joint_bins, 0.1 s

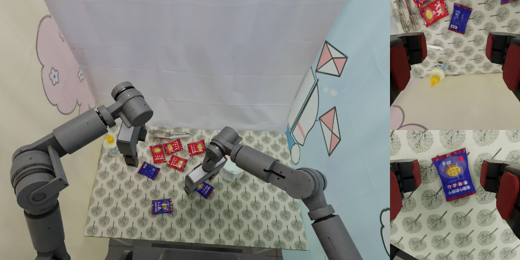R joints 5 112 136 40 -50 60 11, 420 6 54, 8 8 -99, 65 -76 -1, 106. L joints -59 96 -143 65 29 94 45, 485 280 267, 7 12 -99, -99 13 -6, 106. Camera 37 11 1261, 49 3 -87, 6 -100 0

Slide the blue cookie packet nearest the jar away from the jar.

126 128 128 128 127 128 125 254 128 128 128 128 128 128 128 255
